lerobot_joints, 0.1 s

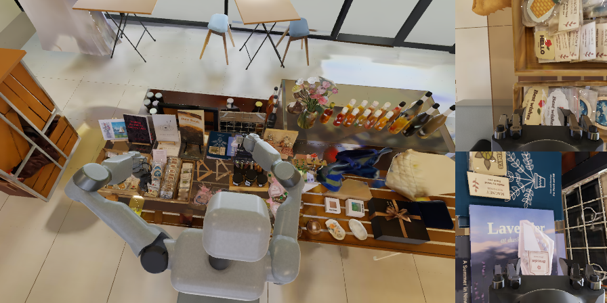R joints 26 79 -96 44 49 -19 -25, 790 -48 54, 53 18 -83, 84 -5 53, 63. L joints 110 39 -33 -89 144 1 -47, 399 464 66, -6 0 -100, 100 -3 -6, 53. Camera -127 -16 1395, 53 3 -85, 10 -99 3
{"right_j1.pos": 25.8, "right_j2.pos": 79.2, "right_j3.pos": -96.3, "right_j4.pos": 43.9, "right_j5.pos": 48.5, "right_j6.pos": -18.9, "right_j7.pos": -25.2, "right_grip.pos": 71, "left_j1.pos": 109.9, "left_j2.pos": 38.7, "left_j3.pos": -33.0, "left_j4.pos": -89.2, "left_j5.pos": 143.8, "left_j6.pos": 0.6, "left_j7.pos": -47.1, "left_grip.pos": 59}

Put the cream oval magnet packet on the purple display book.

{"right_j1.pos": 25.7, "right_j2.pos": 79.3, "right_j3.pos": -96.0, "right_j4.pos": 43.6, "right_j5.pos": 48.1, "right_j6.pos": -18.8, "right_j7.pos": -25.5, "right_grip.pos": 70, "left_j1.pos": 109.8, "left_j2.pos": 38.6, "left_j3.pos": -32.8, "left_j4.pos": -89.4, "left_j5.pos": 143.9, "left_j6.pos": 0.6, "left_j7.pos": -47.1, "left_grip.pos": 60}
